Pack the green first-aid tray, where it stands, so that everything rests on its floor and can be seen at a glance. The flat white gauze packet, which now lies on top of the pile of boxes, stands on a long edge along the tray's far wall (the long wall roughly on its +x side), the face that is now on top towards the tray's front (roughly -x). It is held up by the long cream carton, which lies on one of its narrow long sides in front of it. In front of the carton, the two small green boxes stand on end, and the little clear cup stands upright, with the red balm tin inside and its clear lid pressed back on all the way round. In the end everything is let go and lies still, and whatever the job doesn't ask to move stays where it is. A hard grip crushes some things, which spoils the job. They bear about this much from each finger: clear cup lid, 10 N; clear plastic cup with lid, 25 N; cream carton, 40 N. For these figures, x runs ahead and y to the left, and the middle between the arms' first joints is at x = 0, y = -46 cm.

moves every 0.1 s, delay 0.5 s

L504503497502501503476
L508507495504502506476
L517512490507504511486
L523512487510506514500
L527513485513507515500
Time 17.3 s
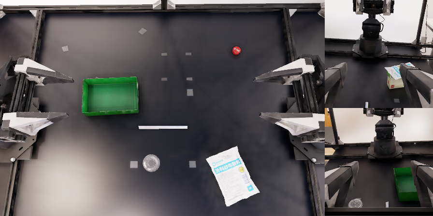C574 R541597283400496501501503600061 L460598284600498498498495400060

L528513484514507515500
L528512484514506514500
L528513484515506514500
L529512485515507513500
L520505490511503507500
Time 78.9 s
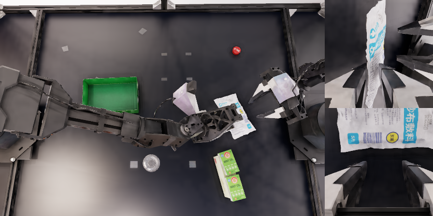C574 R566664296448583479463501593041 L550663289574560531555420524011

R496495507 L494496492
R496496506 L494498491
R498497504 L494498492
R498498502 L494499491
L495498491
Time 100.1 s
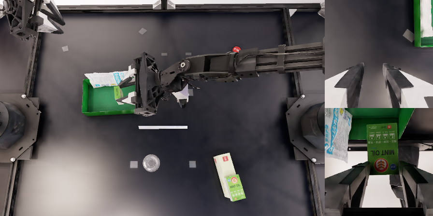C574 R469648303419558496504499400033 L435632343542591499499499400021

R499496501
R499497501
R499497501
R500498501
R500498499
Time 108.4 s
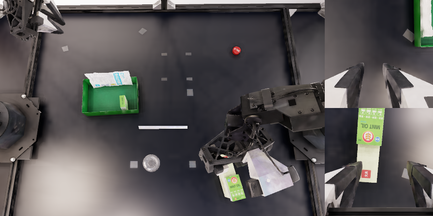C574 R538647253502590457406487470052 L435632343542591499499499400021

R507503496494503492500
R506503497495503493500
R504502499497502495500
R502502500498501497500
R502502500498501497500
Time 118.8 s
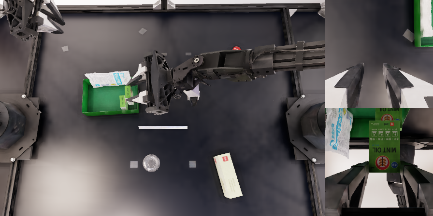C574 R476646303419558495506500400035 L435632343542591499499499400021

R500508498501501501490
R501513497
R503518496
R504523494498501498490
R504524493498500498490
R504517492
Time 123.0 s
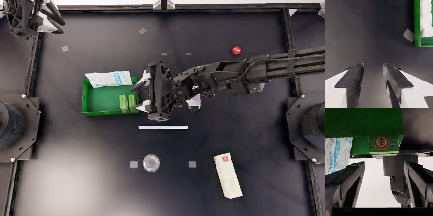C574 R478653301419559499499497400046 L435632343542591499499499400021

R533497476487516491500
R533498476487514491500
R532499477486514490500
R532501476486513489500
R531503476485512488500
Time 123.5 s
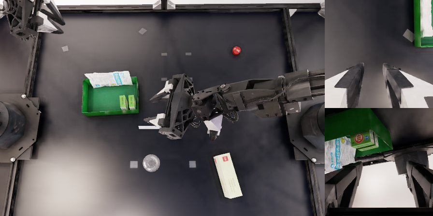C574 R491646290425566509474484405051 L435632343542591499499499400021

R530503477485511487500
R528504478485511487500
R528504478485511487500
R527504477486510486500
R526505477485510485500
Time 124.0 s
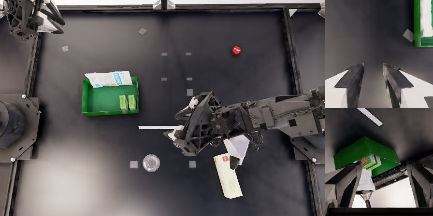C574 R505645280437577509451470418051 L435632343542591499499499400021

R525504478485509485500
R522502478485509486500
R521502479485508486500
R520502479485508486500
R519502480486508485500
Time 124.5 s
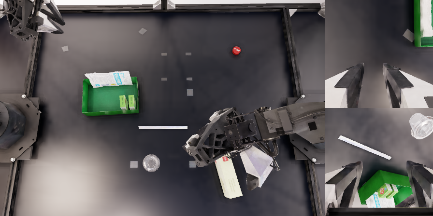C574 R518646270454589499433465435051 L435632343542591499499499400021

R518503481486508484500
R517504483486508484500
R517507484486509482500
R515507485487508482500
R512506487488507484500
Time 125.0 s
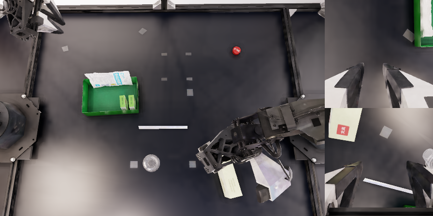C574 R530648261474595484418469452051 L435632343542591499499499400021

R508505490491506488500
R506505491492505489500
R505505492493505490500
R505505493493505491500
R504505494494504491500
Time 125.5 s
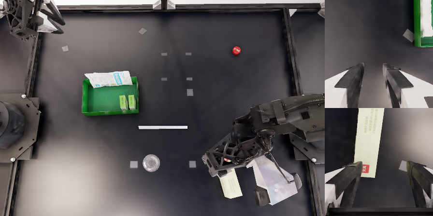C574 R538650254494594467408482466051 L435632343542591499499499400021

R504505495495503492500
R504506495495503492500
R504505495495504492500
R502504497496503494500
R502504498498502495500
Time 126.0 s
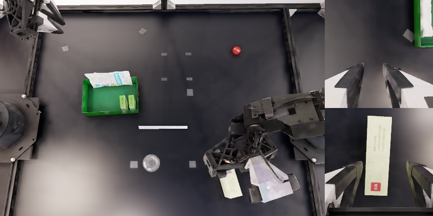C574 R542652250504590457404491473051 L435632343542591499499499400021

R501503499498501496500
R500503499499501497500
R500503499
R499502499
hold
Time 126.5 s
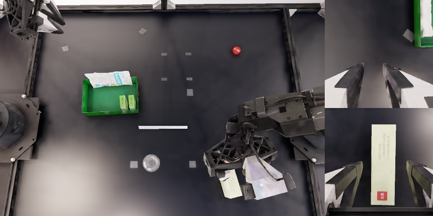C574 R544653249509588453403497477051 L435632343542591499499499400021

hold
hold
hold
hold
hold
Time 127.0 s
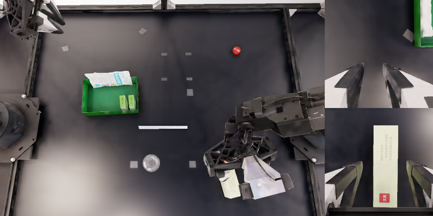C574 R544654249511587452403500477051 L435632343542591499499499400021

R500505498
R500511497
R501514497
R503514497
R505513496
R506512495
R506512496
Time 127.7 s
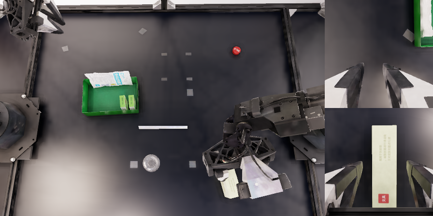C574 R543654249511587451402500479051 L435632343542591499499499400021

R506511496
R507510496
R507507497
R507505498
R506503498
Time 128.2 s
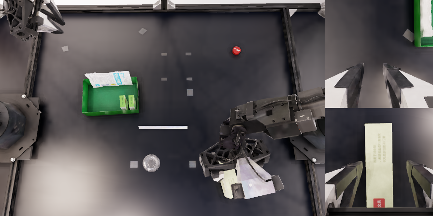C574 R542658248510587451402500480051 L435632343542591499499499400021

R506503498
R506503498
R505502499
R503501499
hold
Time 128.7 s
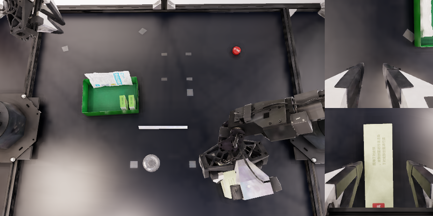C574 R542661247510587451402500480051 L435632343542591499499499400021

hold
hold
hold
hold
R500499500499500500471
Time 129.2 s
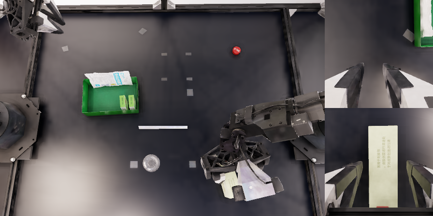C574 R544661247511587452402500479051 L435632343542591499499499400021

R499499500499500500471
R499500500500501500483
R500500501500501500491
R500500500500501500491
R500500501500500500492
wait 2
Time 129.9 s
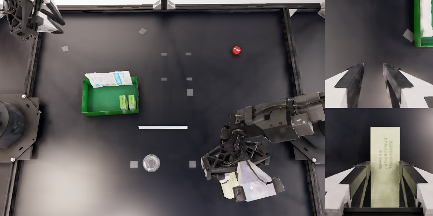C574 R544661247511587451402500478032 L435632343542591499499499400021

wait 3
R499492501500501500490
R498484502500502500490
R487472509501508502490
R475464515501514504490
R466466520501518505490
R463470522501519505490
R470478518501514504490
R469479518501514504490
R465478519502516504490
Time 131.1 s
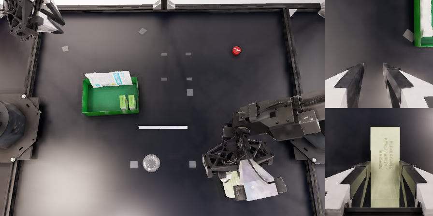C574 R543657248510587451401502484032 L435632343542591499499499400021

R468481518502514504490
R467483520502514504490
R464484522502516504490
R468486520501515504490
R467487521502515504490
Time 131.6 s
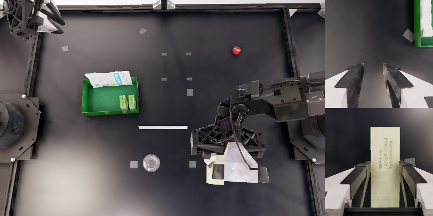C574 R531648256495588453400500509032 L435632343542591499499499400021

R463486522502516504490
R466487520502514504490
R465487522502515505490
R462487524502517505490
R466487521502514505490
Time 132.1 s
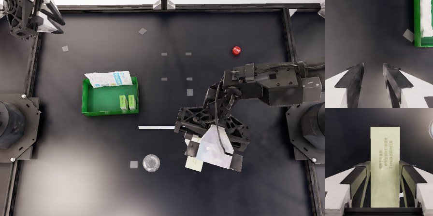C574 R520642264483589457405497531032 L435632343542591499499499400021

R465488523502515505490
R462487524502516505490
R466488521502514505490
R465488523503515505490
R463489524503517505490
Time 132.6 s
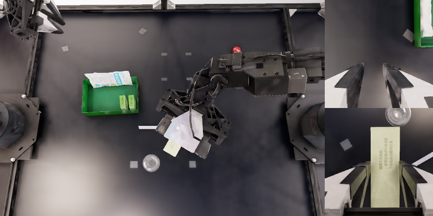C574 R508640273472589465415494552032 L435632343542591499499499400021

R466488522502514505490
R465488524502514505490
R462488526503516505490
R466488523503514506490
R465488523503514506490
